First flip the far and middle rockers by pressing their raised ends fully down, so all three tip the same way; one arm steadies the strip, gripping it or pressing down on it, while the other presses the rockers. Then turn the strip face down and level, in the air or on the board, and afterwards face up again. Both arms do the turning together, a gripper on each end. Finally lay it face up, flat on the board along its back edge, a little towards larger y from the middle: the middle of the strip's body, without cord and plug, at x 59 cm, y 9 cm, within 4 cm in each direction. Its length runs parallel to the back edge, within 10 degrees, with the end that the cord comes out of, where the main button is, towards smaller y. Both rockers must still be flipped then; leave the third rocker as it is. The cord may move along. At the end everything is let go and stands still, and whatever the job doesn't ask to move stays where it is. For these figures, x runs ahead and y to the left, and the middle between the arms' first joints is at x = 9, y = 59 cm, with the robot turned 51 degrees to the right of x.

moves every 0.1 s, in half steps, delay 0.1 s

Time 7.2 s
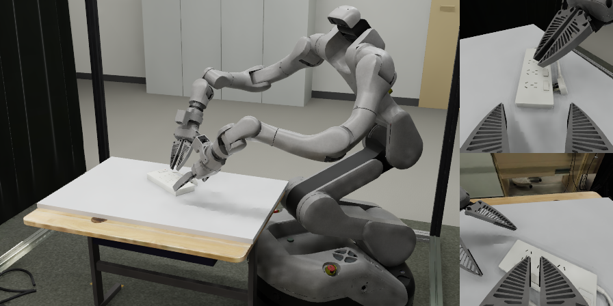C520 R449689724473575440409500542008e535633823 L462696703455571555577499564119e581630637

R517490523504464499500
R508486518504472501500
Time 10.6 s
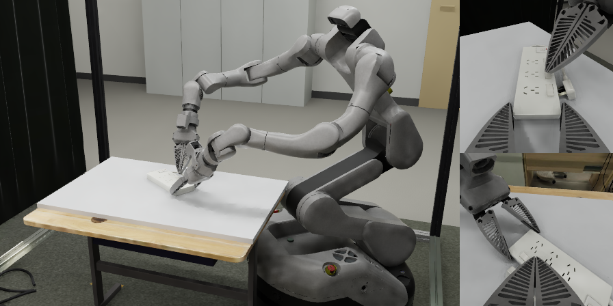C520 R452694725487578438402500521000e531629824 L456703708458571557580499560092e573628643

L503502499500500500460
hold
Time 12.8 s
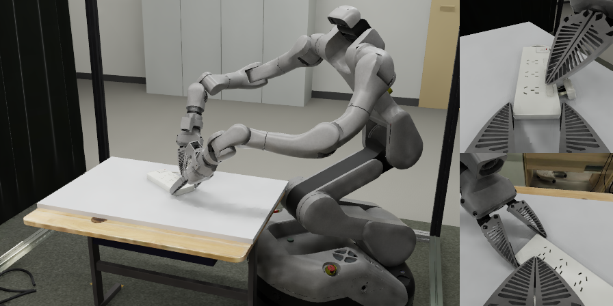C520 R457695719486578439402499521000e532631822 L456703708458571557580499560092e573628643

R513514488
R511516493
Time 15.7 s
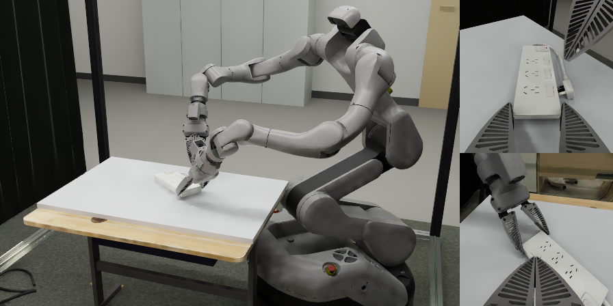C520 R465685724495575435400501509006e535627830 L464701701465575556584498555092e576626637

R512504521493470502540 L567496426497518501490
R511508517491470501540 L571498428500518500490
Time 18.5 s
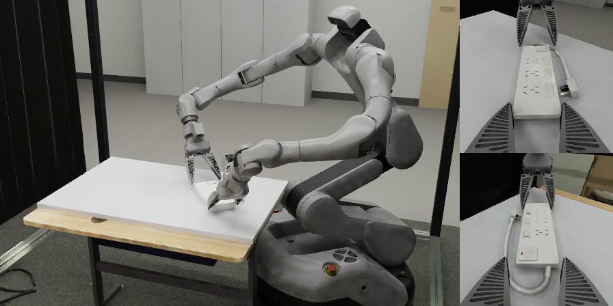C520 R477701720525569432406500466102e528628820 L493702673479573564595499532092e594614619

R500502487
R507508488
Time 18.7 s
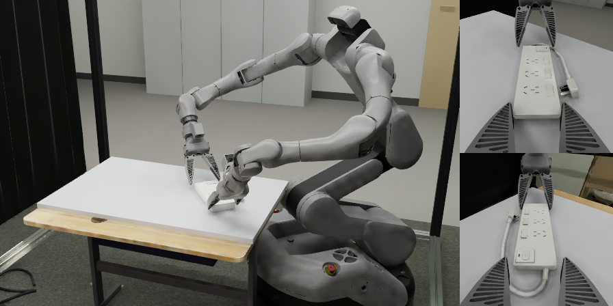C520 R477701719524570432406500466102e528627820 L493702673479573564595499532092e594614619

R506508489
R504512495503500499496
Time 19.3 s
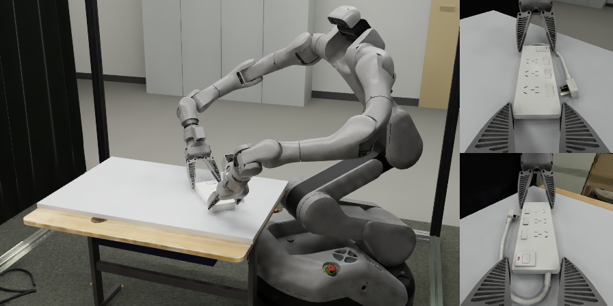C520 R478703716525570433406500466098e527627819 L493702673479573564595499532092e594614619

R499506502
R502506501
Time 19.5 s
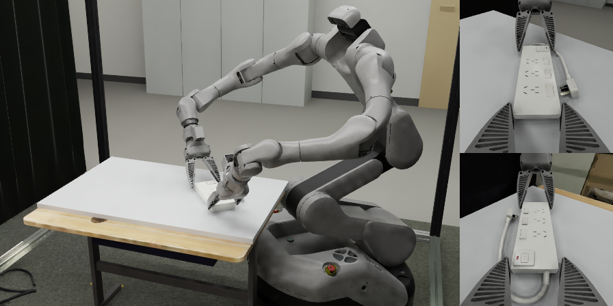C520 R477703717524570433406500466098e527627819 L493702673479573564595499532092e594614619

R502504501
R502506501
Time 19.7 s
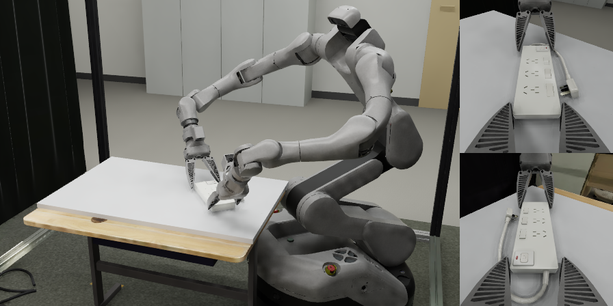C520 R477703717524570433406500466098e527627819 L493702673479573564595499532092e594614619

R502506501500500500460
R504504501500500500460e495492502
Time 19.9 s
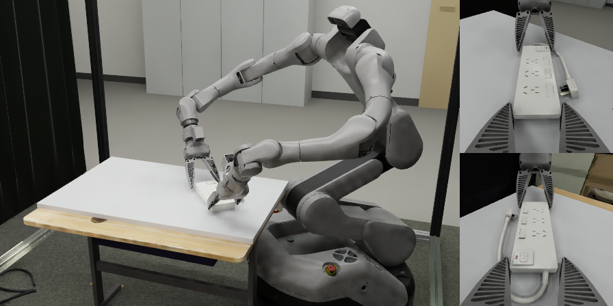C520 R477704717524570433406500466094e527627819 L493702673478573564595499532092e594614619

R502504501500500500460e495490502
R500504500502500501460
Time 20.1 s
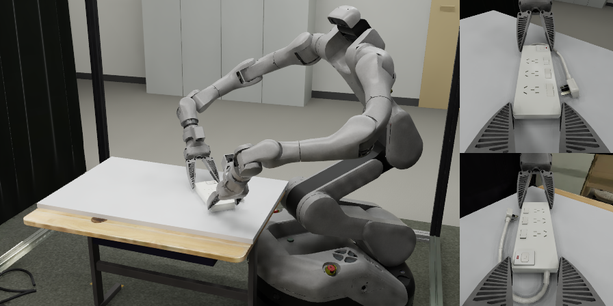C520 R477704717524569432406500466090e526626819 L493702673478574564595499532092e594614619

R502504501502500501460
R502504501
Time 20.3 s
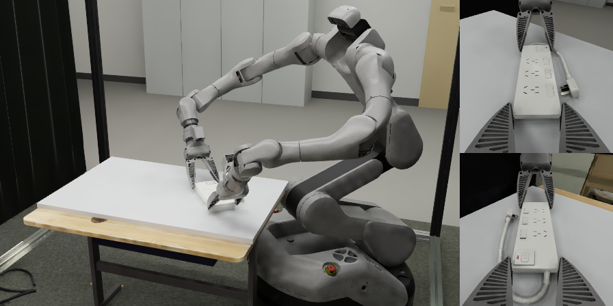C520 R477704717524570432406500466090e526626819 L493702673478574564595499532092e594614619

R502504501
R502504501
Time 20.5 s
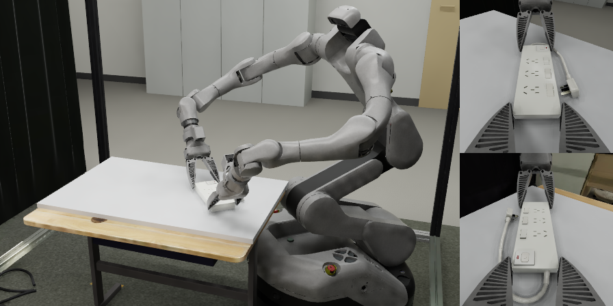C520 R478704717524570432406500466090e526625820 L493702673478574564595499532092e594614619

R500504500
R500504500
R502504501
R502504501
R500504500
R495490496500500506490 L494484498500500506490
R489474490497500514490 L487470495497500514490
R478448486494500523490 L476448491493502525490
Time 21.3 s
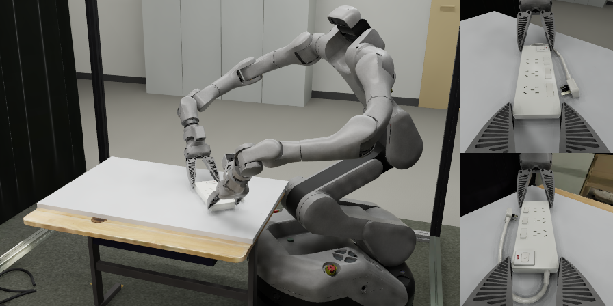C520 R477703716522570432406497467090e526625821 L492701672476574564595502532092e595613618

R471432485491500531490 L467434490493502531490
R469422487489500536490 L465426490491502537490e546468478
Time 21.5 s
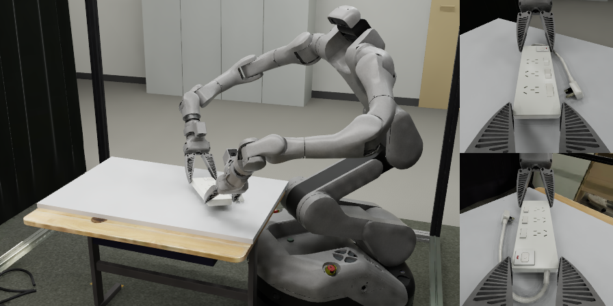C520 R474697715515571431406487467090e527622825 L489695671470573562594512532092e599611616

R469418487488500538490 L467422490490502541490e550468480
R473418486486500540490 L472420490488502540490
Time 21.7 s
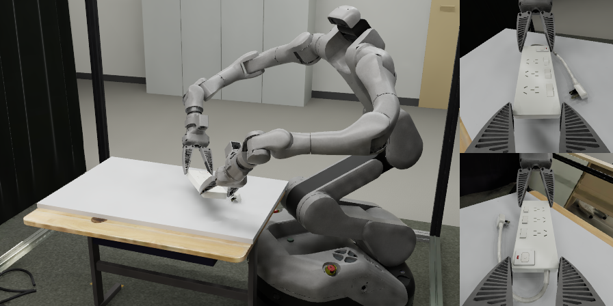C520 R470689714505569428409473468090e529619830 L485688669460570559591526531092e603609614

R477424487486500540490 L475424493488502540490
R481428489486498540490 L481428495486502540490
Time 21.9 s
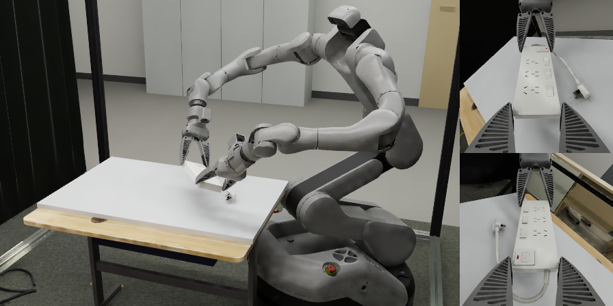C520 R466681712495566425414459470090e532616835 L482679668450566556586541529092e609606613

R484430490484498539490e534490536 L484430496486502540490
R488430493484498539490e535492534 L488432498486502540490
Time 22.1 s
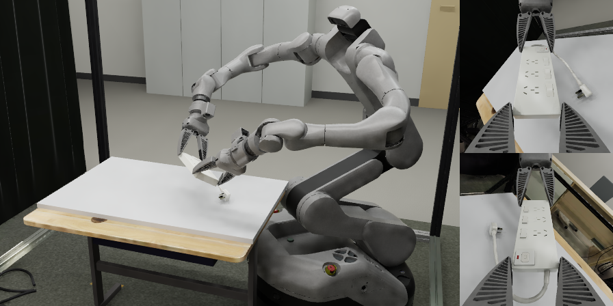C520 R463673711485560421422445472090e535614839 L479671667440560552579555527092e613603612

R496440494485498537490 L494438498485502537490
R496434494486498538490 L496434501485500537490e546490502
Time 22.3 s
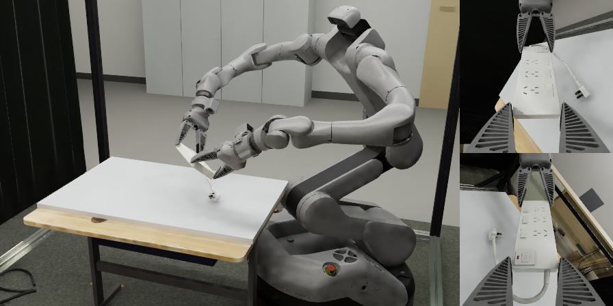C520 R461666710477553418431432476090e538613842 L477664667432554549570567523092e618601611

R495430496486498538490 L496430501486502540490e545496504
R500434500488498538490 L502440505486502538490
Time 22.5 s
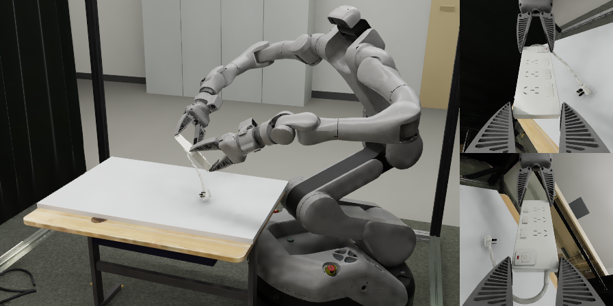C520 R459657709470544415441421480090e541611845 L476656666424546546559578519092e622599611

R501430498486498538490 L501432503486502538490
R503424499486498538490e525490520 L501426503485502537490e532494505
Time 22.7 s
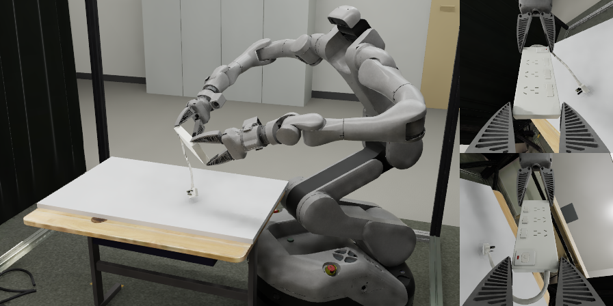C520 R459650709464535413453413484090e543609848 L475648666418537544547587515092e626598611

R504422499486500540490e524492517 L503424503485500537490e533508508
R514442503487500536490 L512442507487500536490
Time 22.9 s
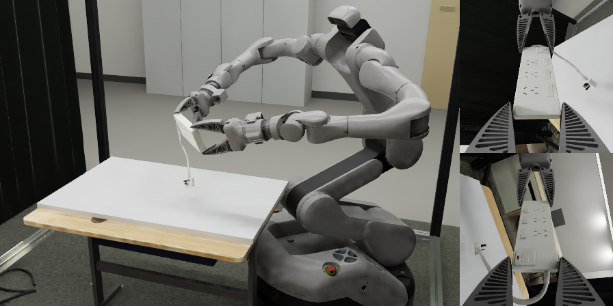C520 R458639709460524412468406489090e545608849 L474638665413526543533594510092e629597612

R512434502489500536490 L512438507487502536490
R514422503488500538490 L512426507486502538490e527522508
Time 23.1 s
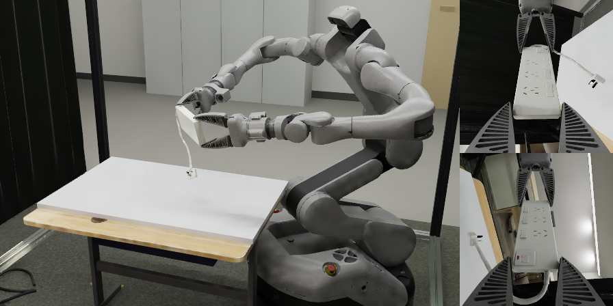C520 R458631709457514411481402494090e547607851 L475630666410515541519598505092e632597612

R519434505487500536490 L516432508485502535490e530544511
R523444506488500534490 L522442510488500534490
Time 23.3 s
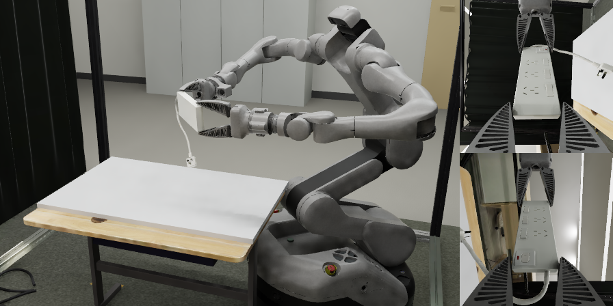C520 R459621709456502410497400499090e549607852 L476620666409504541504600499092e634599613

R523430506487500536490 L524430511487500536490
R526426509487500536490 L525424513487500536490e522548514
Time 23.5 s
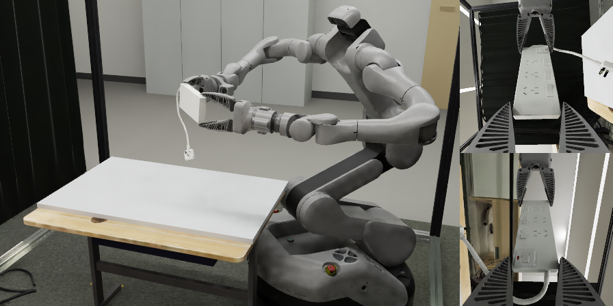C520 R461613710456492410510401504090e551608852 L478612667409494541490599495091e636602614

R530422511486500538490 L528422512486500538490e520556516
R536426511486498538490 L531422513486500538490
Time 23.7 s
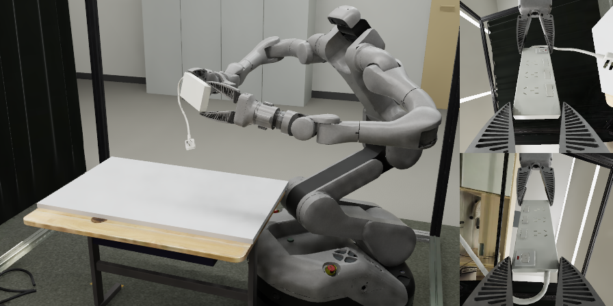C520 R463604711458481411524403509090e552608853 L481604668411483542477597489091e638606615

R536420511486498540490e517536495 L534418512486500538490
R541416510486500540490e520550492 L538414514486500540490
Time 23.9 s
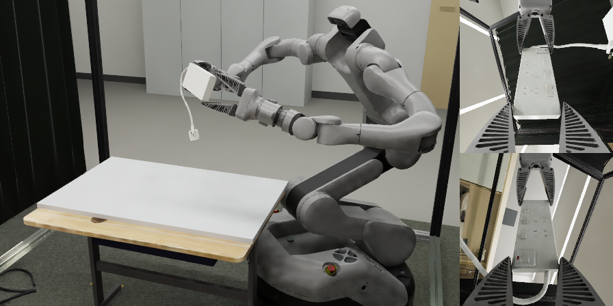C520 R467595712462471412538408514090e553609853 L484595669414473543463592484091e640609616

R544422514485500537490 L541418517486500540490
R548422515486500540490 L544418518486500540490
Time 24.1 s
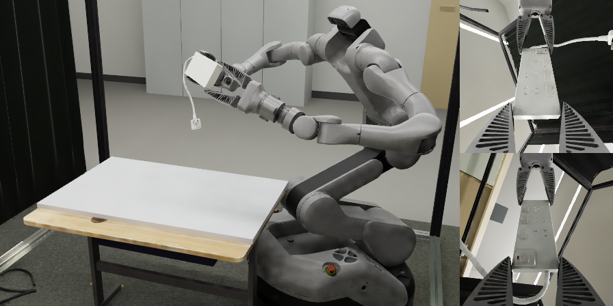C520 R470587713467462414551416518090e554613852 L488587670418463545451585480091e640611617

R551418516486500540490e513558481 L546414519486500540490
R555416518485500541490e514570473 L551412518485500541490
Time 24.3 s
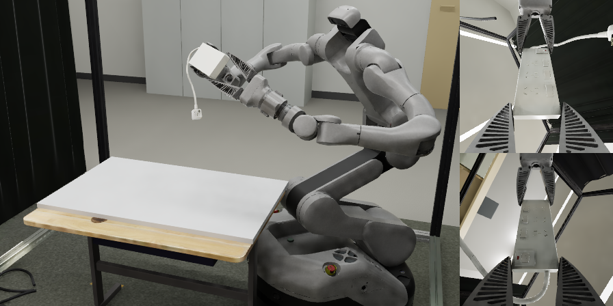C520 R475578715473453416562425522090e555617851 L493579672424454547439576476091e640613617

R555426520484498539490 L552420521483500541490
R557426518486498540490 L556420522485500541490
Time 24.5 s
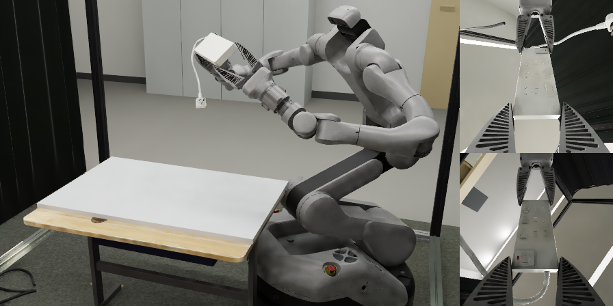C520 R481570717480445419572436526090e556623849 L498571674431446549429565472091e639614618

R559424519486500540490 L558420521485500541490e485522505
R563426520486500540490e492540469 L562422522485500541490
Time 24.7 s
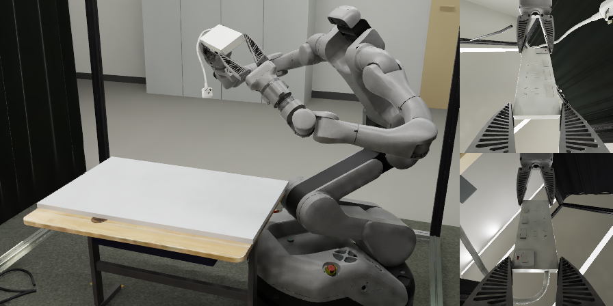C520 R486562719489438422581448529090e556626847 L503563676440440552421552469091e638616618

R565428519486500540490e489540466 L564424523485500541490
R565428521485500541490 L566424524485500541490
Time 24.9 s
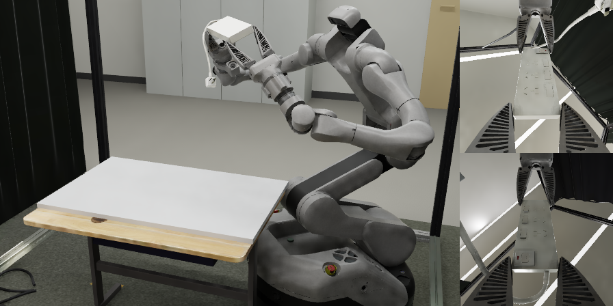C520 R493555722498433425587462531089e555629844 L510556678449435555414539466091e636618618

R565428521485500541490 L566426524485500541490
R557438518489500536490 L558434521486500538490
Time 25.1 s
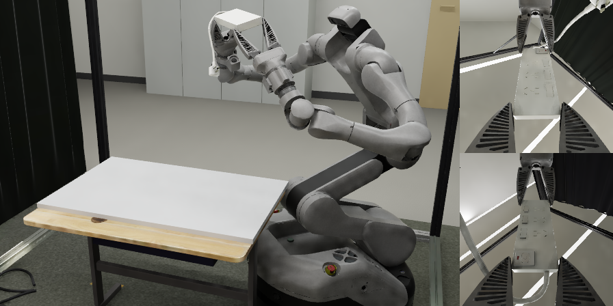C520 R499547724508430429591477533089e553631841 L516549681458431559410524465091e634619618

R551446516490500533490 L553442519488500532490
R538460512491500524490e480516472 L541456515491500524490
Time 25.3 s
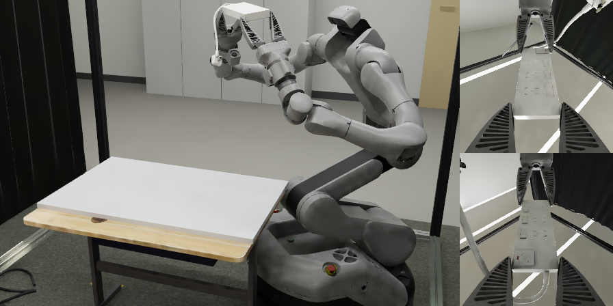C520 R505541726517429432593489534089e550631839 L521543683467429562408512464091e631619618

R529470508494500517490e486518474 L530468511493500519490e478514503
R516484504497502509490 L516484508496502511490e485514505
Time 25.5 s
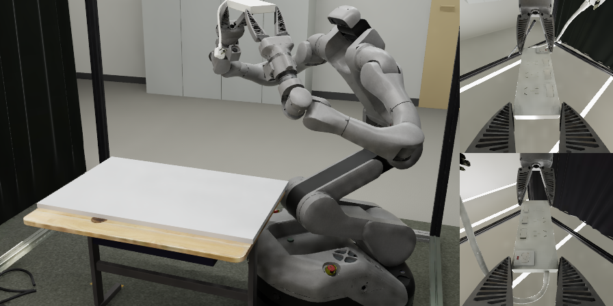C520 R509537727522428434594497535089e548632837 L525539684472428564407504463091e630619618

R504496499 L507494505
hold
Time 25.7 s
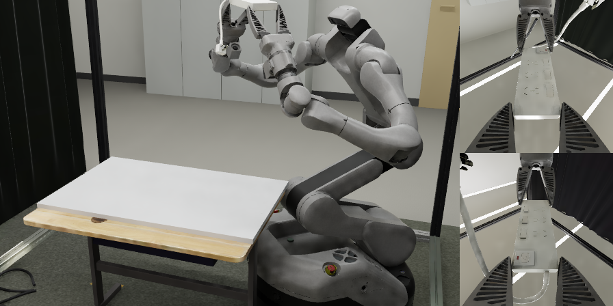C520 R510536728524428435594500534089e547633836 L526537684474428564407501464091e628621618

hold
hold
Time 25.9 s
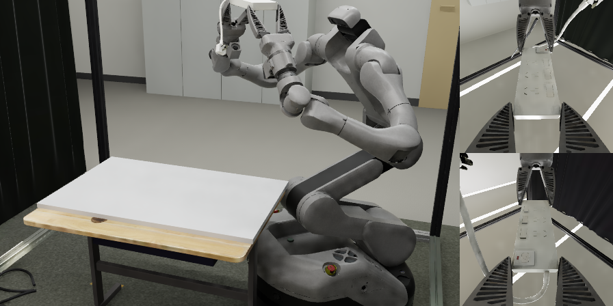C520 R510536728524428435594501534089e548633836 L526537684475428565407500464091e628621618

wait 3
R489514494505500493490 L491512497500500494490
R478524490507500488490 L481524493503500486490
R461544484511500476490 L464542489509500476490
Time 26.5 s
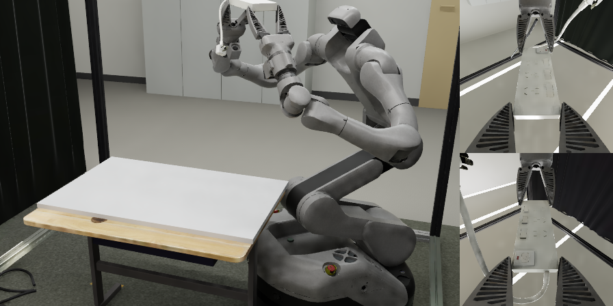C520 R509537727522428434594498534089e548633836 L525539684473428564407503464091e629621618

R451554482512500468490 L454552486511500470490
R444566480514500462490e536512513 L447564483513500464490
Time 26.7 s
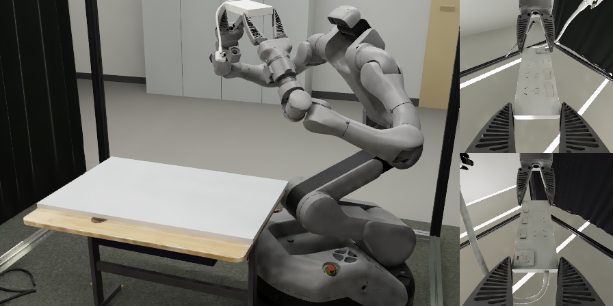C520 R505541726516429432593488534089e551633838 L521543682467429562407512464091e631621619

R440574478514500460490e536512511 L441570481512500460490
R438578478515500459490 L441574481513500458490
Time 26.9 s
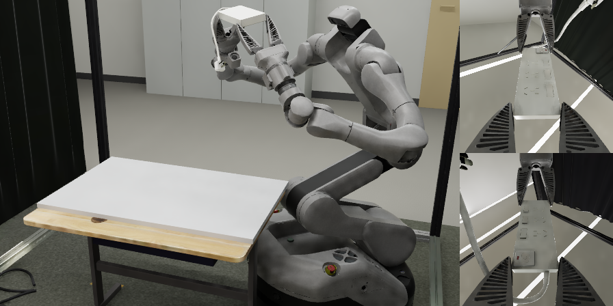C520 R499548724507431428591475533089e554634839 L516549680457431558410526465091e634621619

R442578477515500459490 L443574482515500459490e527502508
R444578478515500459490 L445576482515500459490e525502507
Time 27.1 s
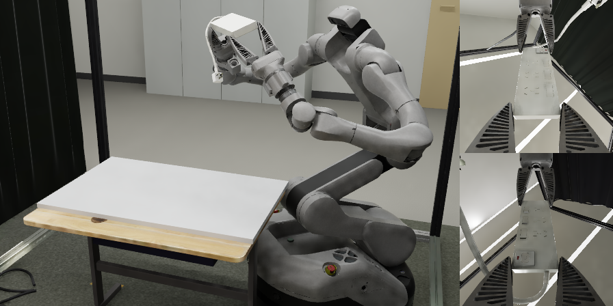C520 R494553722499433426588464532089e556634840 L511554679450434556414537466091e637620619

R448580479517500459490 L447576483514500460490
R452582481517500459490 L452578485514500460490
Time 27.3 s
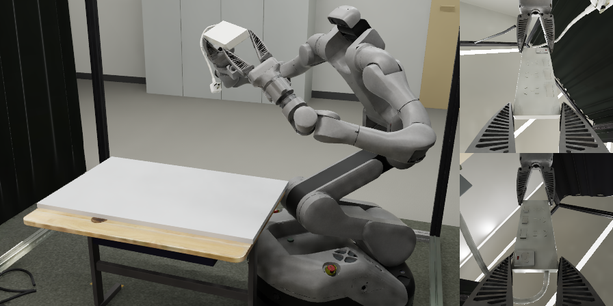C520 R487563719487439422579446529089e559633843 L504564676438440551422554469091e640620620

R456584482515500459490 L454580486512500460490
R459586483515500459490 L458582487512500460490
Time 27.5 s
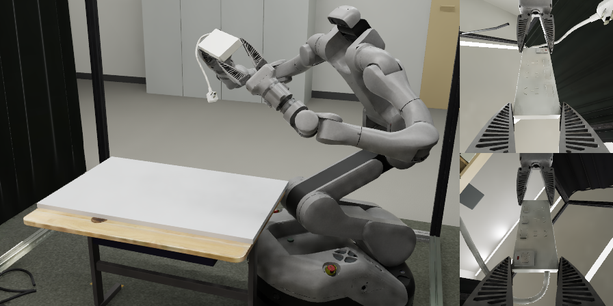C520 R482571717479446419571434525089e561632845 L499571674430447548431567473091e641619620

R461588484514498460490 L460582488512500460490
R467590486514498460490 L464586489512500460490
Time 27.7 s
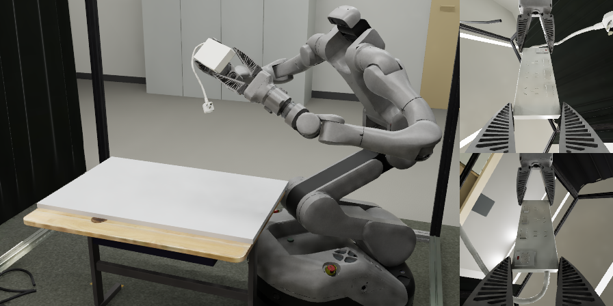C520 R477579716471454416560423522089e562631846 L495580673423455546441577476091e643618620

R472590488516500461490 L469586491514500460490
R478590490517500459490 L475586493514500460490
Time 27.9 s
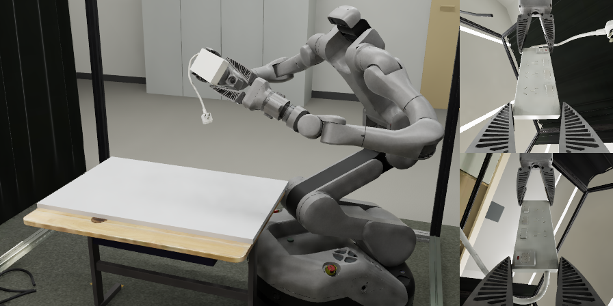C520 R474588715465463414548414518089e563630847 L491588672417465544453586481091e644616620

R482590491515498459490 L481588495512500460490
R489590494514498460490e514502503 L488586498512502460490
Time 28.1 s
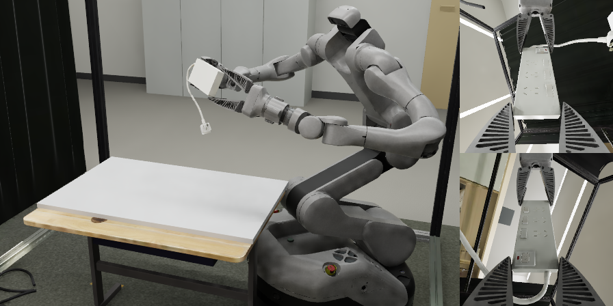C520 R471597714461473412535407513089e564628849 L488597671413474542466593486091e645615619

R495588496514500460490e515506501 L492586499512502460490
R504588499514500460490 L499586502512500460490
